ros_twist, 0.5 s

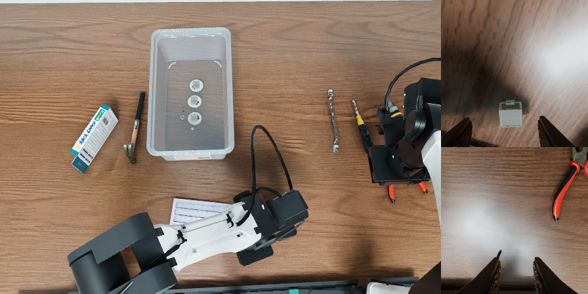R 245 -290 142, -2 1 -100, 4 -100 -1, 25. L 134 -23 25, -1 2 -100, -94 -35 0, 48. Camera 24 4 926, 34 3 -94, 0 -100 -3

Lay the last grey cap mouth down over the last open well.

right_twist: {linear: {x: 0.000, y: 0.000, z: 0.000}, angular: {x: 0.00, y: 0.00, z: 0.00}}
right_gripper: {position: 0.025}
left_twist: {linear: {x: -0.002, y: -0.006, z: -0.022}, angular: {x: -0.03, y: 0.04, z: 0.01}}
left_gripper: {position: 0.030}
